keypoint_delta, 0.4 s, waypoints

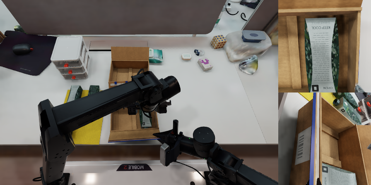R 71 603 154, -85 38 36, -4 -74 68, 4. L 31 574 256, -3 97 24, 100 1 6, 67. Camera 704, 0 86 50, 100 -1 0

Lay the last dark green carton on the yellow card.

R500500500500495505501502498 L501526504497500498506500501
